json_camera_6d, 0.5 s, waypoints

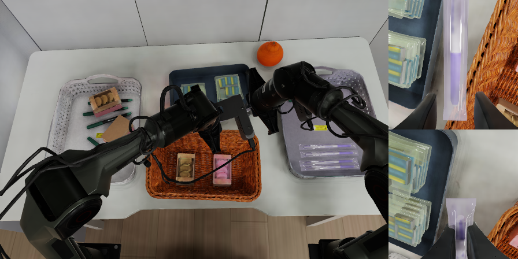R 150 -55 783, -18 19 97, 31 94 -12, 8. L 38 -19 765, 14 7 99, 31 94 -11, 28. Camera 864, -6 -40 -92
{"right": {"position": [0.150, -0.055, 0.783], "rotation": [0.933, -0.279, 0.225, 0.312, 0.942, -0.123], "gripper": 0.008}, "left": {"position": [0.038, -0.019, 0.765], "rotation": [0.941, -0.320, -0.110, 0.308, 0.945, -0.110], "gripper": 0.028}}

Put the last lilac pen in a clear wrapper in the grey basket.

{"right": {"position": [0.221, -0.054, 0.791], "rotation": [0.935, -0.274, 0.227, 0.307, 0.943, -0.125], "gripper": 0.000}, "left": {"position": [-0.019, -0.019, 0.766], "rotation": [0.914, -0.379, -0.144, 0.387, 0.921, 0.033], "gripper": 0.031}}
